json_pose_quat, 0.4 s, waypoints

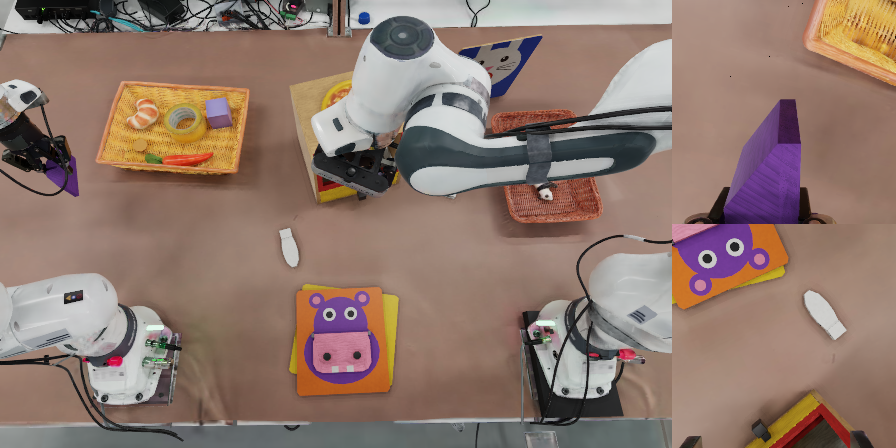R 258 0 344, 0 16 -99, 35 92 15, 84. L 369 691 185, -17 -7 -98, 28 -96 1, 36. Camera -98 23 1034, 35 0 -94, -1 -100 -1
{"right": {"position": [0.258, 0.000, 0.344], "rotation": [0.014, -0.179, -0.981, -0.078], "gripper": 0.084}, "left": {"position": [0.369, 0.691, 0.185], "rotation": [0.020, 0.986, 0.140, -0.090], "gripper": 0.036}}

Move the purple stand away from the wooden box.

{"right": {"position": [0.210, 0.021, 0.327], "rotation": [0.002, -0.116, -0.991, -0.071]}, "left": {"position": [0.380, 0.765, 0.163], "rotation": [0.018, 0.985, 0.138, -0.103], "gripper": 0.000}}
